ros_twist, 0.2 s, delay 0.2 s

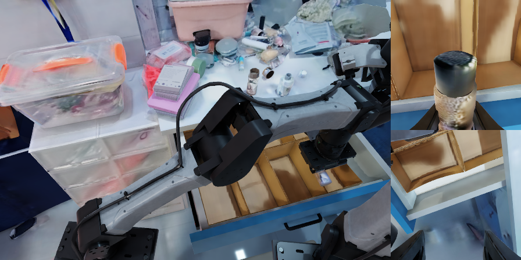R 332 -323 181, 15 -4 -99, 99 3 15, 50. L 225 -255 2, -1 -11 -99, 29 -95 11, 26. Camera -89 2 567, 59 9 -80, 10 -99 -5

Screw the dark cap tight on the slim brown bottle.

right_twist: {linear: {x: 0.000, y: 0.000, z: 0.000}, angular: {x: 0.01, y: 0.00, z: 0.00}}
right_gripper: {position: 0.050}
left_twist: {linear: {x: 0.000, y: -0.003, z: 0.002}, angular: {x: 0.01, y: 0.02, z: 0.00}}
left_gripper: {position: 0.015}
